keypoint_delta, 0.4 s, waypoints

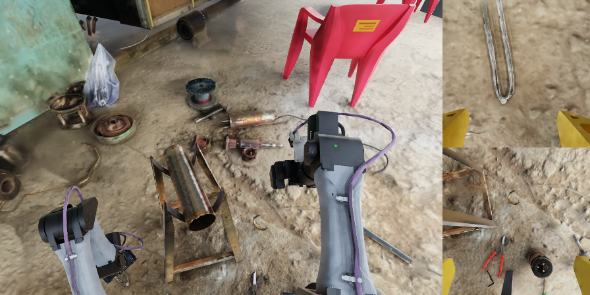R 187 510 381, -3 89 45, 100 0 5, 93. L -430 970 322, -33 90 29, 68 1 74, 69. Camera 1124, -2 71 70, 100 3 0

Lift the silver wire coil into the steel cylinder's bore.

L489555508469493499494493491
